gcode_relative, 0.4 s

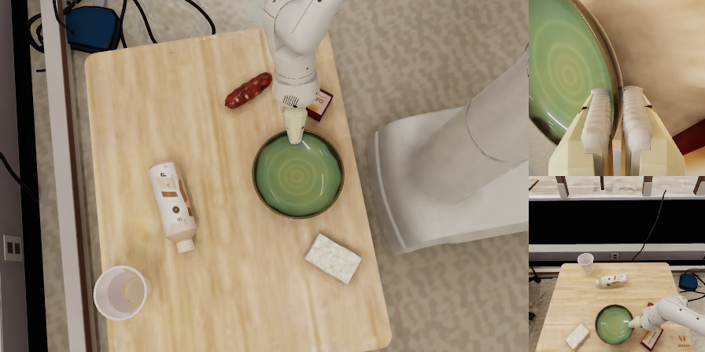R 379 -95 60, 5 53 -85, -8 -84 -53, 13. Camera 503 197 1048, -4 -21 -98, -98 18 0

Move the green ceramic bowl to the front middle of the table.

G91 G1 X-0.3 Y-0.5 Z-10.9 A0.0 B0.0 C0.0 S0.0
